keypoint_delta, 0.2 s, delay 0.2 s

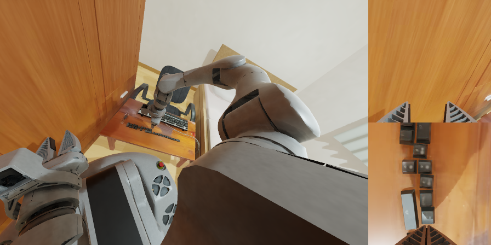R 16 637 498, 1 99 12, 9 -12 99, 0. L -251 402 184, -55 36 75, 70 -30 65, 35. Base. Head -43 54. Camera 687, 29 67 68, 92 -39 0

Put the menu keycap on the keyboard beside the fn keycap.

R500503501500499502500499502 L500500500503498503497501497 B500500500 E500499
